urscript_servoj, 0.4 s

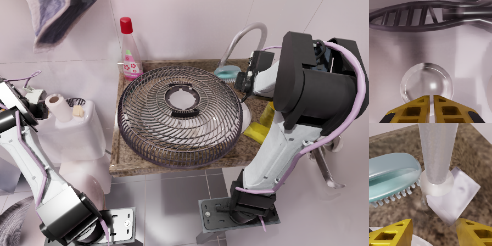R joints -17 103 47 19 3 4, 436 -333 65, 75 -29 -59, -37 -93 -1, 40. L joints 38 170 137 -37 15 40, 497 522 -142, 42 -1 -91, -7 -100 -3, 3. Camera -87 0 553, 58 -11 -81, -11 -99 6
servoj([-0.2959, 1.7901, 0.8274, 0.3275, 0.0582, 0.0650]) # right
rq_move(147) # right
servoj([0.6634, 2.9715, 2.3919, -0.6498, 0.2632, 0.6902]) # left
rq_move(246) # left

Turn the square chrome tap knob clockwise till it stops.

servoj([-0.2639, 1.7990, 0.8393, 0.3504, -0.1803, 0.0740]) # right
servoj([0.7024, 2.7208, 2.2215, -0.7088, 0.2833, 0.7173]) # left
rq_move(205) # left
